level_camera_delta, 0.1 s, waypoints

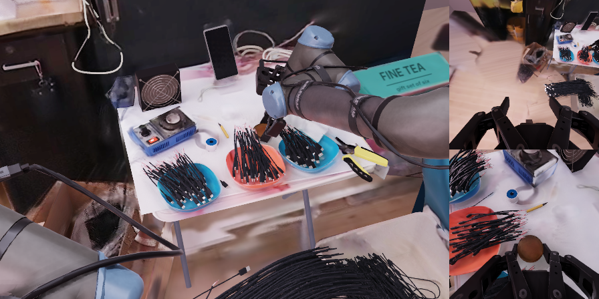R 106 974 1123, -38 93 1, 1 0 100, 58. L -270 580 376, -21 89 41, 88 -2 48, 87. Camera 998, 0 68 73, 100 0 0

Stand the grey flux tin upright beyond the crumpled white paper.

R500491510500500500460
